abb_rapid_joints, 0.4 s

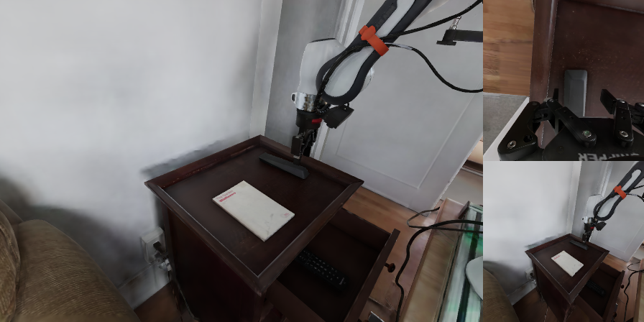R joints -48 34 28 -128 -36 151 0, 491 -146 299, -7 -1 -100, -16 99 0, 71. Camera 181 465 675, 59 -62 -52, -70 -72 7
MoveAbsJ [-47.8,33.7,28.0,-127.9,-36.3,150.9,0.1], vmax, fine, tool0;
g_MoveTo 70.6;

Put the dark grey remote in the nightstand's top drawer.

MoveAbsJ [-45.4,37.5,25.1,-126.0,-39.3,152.5,2.0], vmax, fine, tool0;
g_MoveTo 70.5;
